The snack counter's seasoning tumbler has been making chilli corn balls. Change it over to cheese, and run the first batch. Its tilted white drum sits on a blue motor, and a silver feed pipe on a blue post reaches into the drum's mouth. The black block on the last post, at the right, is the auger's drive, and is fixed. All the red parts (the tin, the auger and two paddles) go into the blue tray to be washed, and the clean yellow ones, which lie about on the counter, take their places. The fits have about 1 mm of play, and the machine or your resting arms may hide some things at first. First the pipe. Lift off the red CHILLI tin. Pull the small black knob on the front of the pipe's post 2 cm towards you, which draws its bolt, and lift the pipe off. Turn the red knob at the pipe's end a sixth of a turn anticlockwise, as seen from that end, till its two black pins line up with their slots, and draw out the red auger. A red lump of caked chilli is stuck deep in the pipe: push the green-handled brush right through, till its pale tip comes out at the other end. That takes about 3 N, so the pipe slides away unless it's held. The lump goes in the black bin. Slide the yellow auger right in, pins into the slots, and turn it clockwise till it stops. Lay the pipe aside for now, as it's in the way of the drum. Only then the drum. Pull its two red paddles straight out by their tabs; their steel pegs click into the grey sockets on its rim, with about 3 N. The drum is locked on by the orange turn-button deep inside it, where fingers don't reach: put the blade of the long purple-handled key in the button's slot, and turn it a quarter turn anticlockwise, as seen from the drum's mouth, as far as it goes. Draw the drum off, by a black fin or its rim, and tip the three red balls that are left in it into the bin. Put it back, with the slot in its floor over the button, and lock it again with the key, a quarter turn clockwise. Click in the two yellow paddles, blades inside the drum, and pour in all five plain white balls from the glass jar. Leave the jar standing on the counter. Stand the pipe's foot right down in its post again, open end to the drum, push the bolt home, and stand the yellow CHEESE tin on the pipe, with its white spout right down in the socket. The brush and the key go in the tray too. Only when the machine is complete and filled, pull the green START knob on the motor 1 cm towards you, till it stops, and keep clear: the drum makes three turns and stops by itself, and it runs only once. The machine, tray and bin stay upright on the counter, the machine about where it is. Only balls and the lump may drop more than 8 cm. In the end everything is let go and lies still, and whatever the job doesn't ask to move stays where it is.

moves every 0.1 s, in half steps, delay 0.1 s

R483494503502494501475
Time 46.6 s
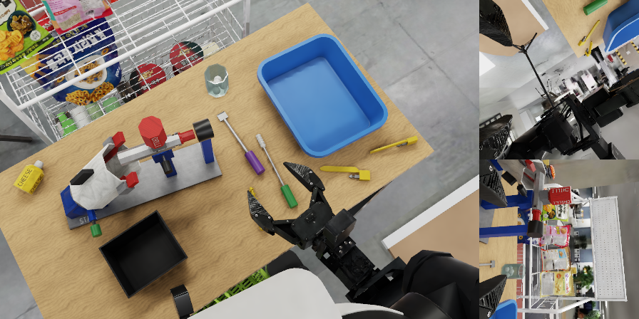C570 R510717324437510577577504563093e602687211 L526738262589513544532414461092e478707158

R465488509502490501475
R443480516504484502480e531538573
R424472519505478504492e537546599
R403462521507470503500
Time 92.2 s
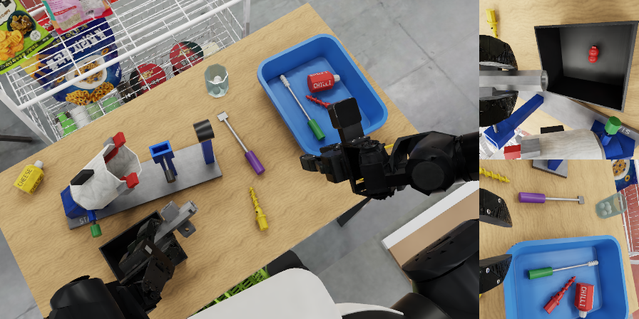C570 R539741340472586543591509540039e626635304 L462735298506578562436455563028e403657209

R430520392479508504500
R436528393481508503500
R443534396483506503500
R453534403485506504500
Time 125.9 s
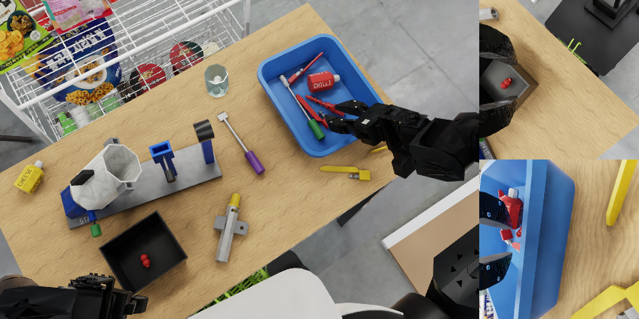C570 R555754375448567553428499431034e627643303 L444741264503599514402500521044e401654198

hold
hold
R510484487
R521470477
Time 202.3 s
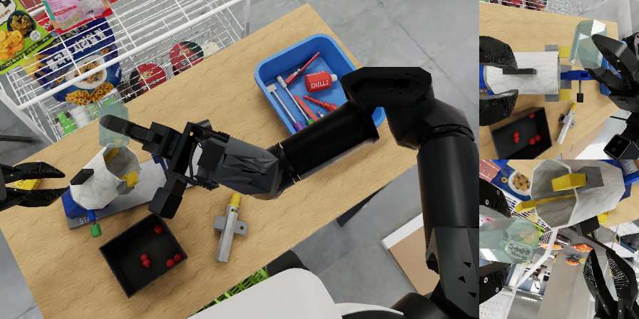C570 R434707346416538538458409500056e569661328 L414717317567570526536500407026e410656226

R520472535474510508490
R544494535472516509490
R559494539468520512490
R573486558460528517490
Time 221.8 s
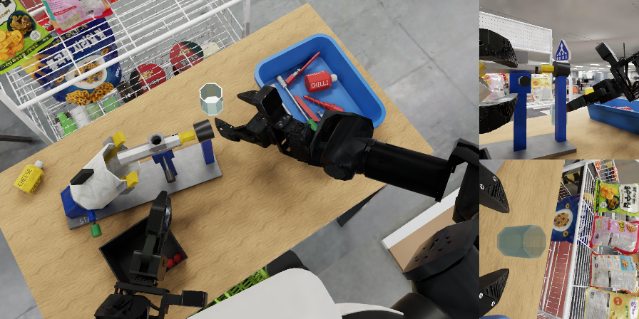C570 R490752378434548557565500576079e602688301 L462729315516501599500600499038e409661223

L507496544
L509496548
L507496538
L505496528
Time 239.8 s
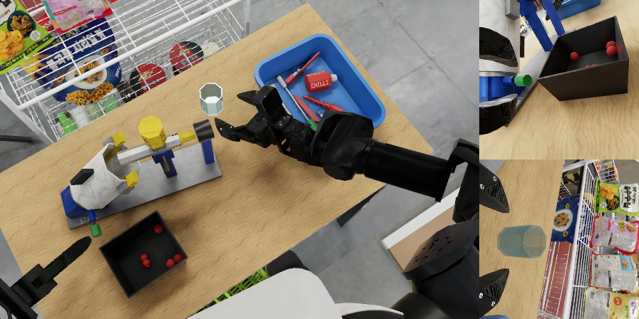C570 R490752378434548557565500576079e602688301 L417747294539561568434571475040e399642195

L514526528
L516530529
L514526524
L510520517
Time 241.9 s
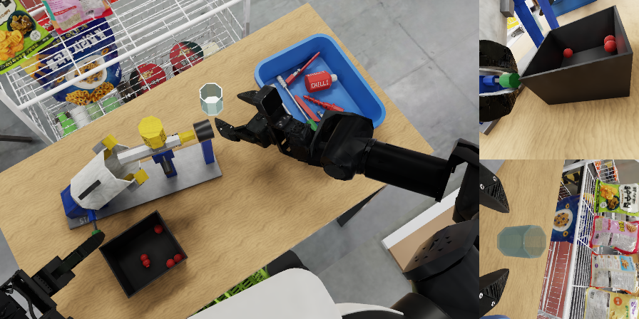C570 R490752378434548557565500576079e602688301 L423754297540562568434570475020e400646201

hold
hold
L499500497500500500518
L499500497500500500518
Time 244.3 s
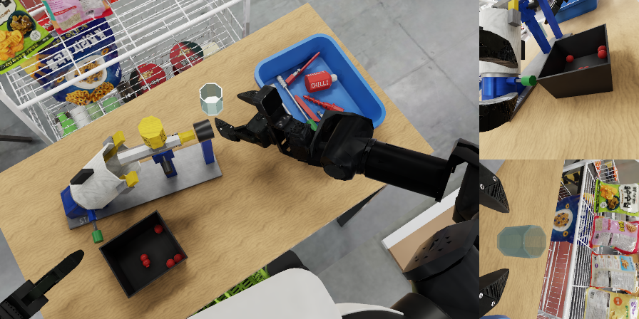C570 R490752378434548557565500576079e602688301 L416743286539561568433570475036e399640185

hold
hold
hold
hold
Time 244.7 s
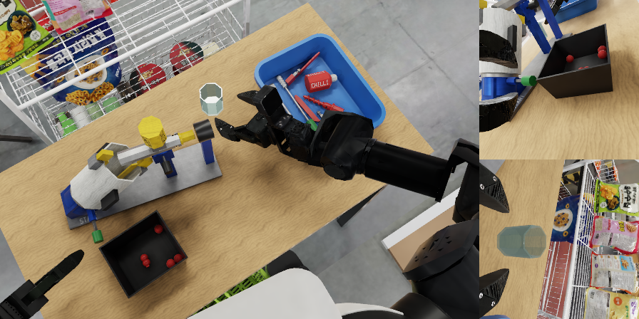C570 R490752378434548557565500576079e602688301 L416743286539561568433570475036e399640185

hold
hold
hold
hold
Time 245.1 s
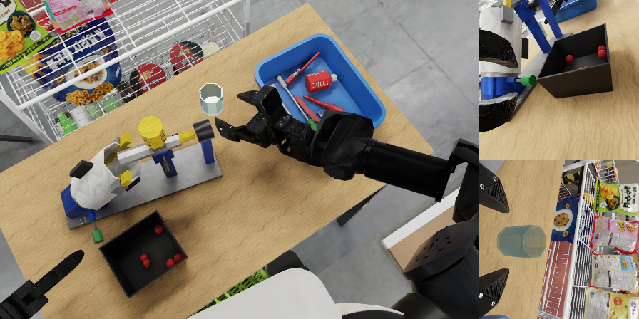C570 R490752378434548557565500576079e602688301 L416743285539561568433570475036e399640185

hold
hold
hold
hold
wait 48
done
